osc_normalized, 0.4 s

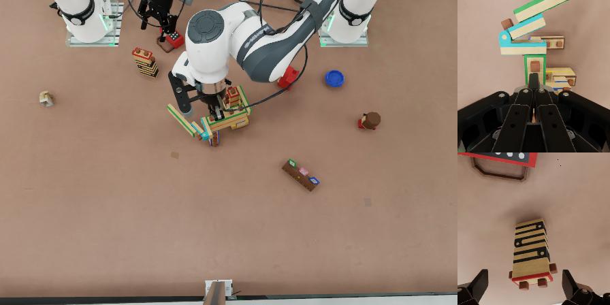R 140 -233 146, 51 -38 -77, 63 78 4, 88. L 488 -11 242, 0 1 -100, -94 -34 0, 1. Camera 885 16 1050, -32 2 -95, 1 100 2

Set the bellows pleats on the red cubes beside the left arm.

[0.043, -0.057, -0.125, -0.104, -0.041, 0.310, -1.00, 0.000, 0.000, 0.000, 0.000, 0.000, 0.000, 0.99]
